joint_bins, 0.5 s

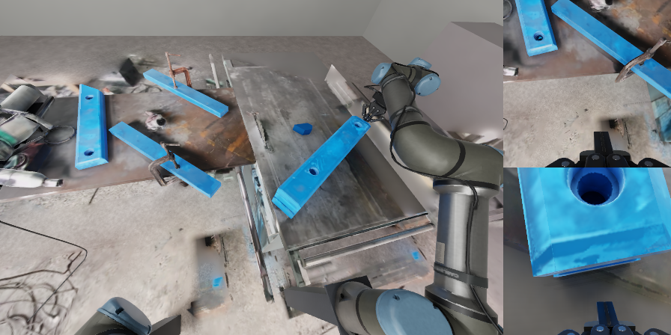R joints -113 -156 -22 -103 103 -140, 730 -770 92, -8 30 -95, 91 41 5, 1. L joints -48 -53 -111 -89 70 42, 367 403 413, 44 -9 -89, -6 -100 7, 0. Camera 149 9 705, 52 -18 -84, -19 -98 9

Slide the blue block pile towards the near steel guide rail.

126 122 130 126 136 125 1 124 130 122 120 121 130 0
